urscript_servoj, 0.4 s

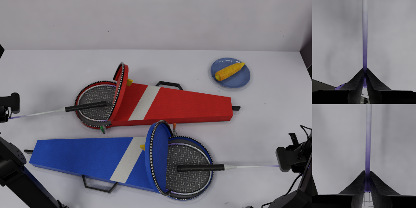R joints -40 84 75 -79 3 -130, 189 -473 103, -2 -6 -100, 100 1 -2, 8. L joints 37 122 117 -73 -6 112, 356 597 102, 12 21 -97, -95 -26 -18, 8. Camera -41 -2 880, 52 1 -85, 1 -100 0
servoj([-0.6975, 1.4659, 1.3118, -1.3815, 0.0557, -2.2696]) # right
rq_move(232) # right
servoj([0.6494, 2.1214, 2.0428, -1.2654, -0.1046, 1.9481]) # left
rq_move(232) # left

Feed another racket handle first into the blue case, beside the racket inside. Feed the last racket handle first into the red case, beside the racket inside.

servoj([-0.4549, 1.3364, 1.1438, -1.3372, 0.0928, -1.9994]) # right
rq_move(255) # right
servoj([0.5081, 2.0361, 1.8519, -1.1515, -0.1386, 1.8754]) # left
rq_move(255) # left
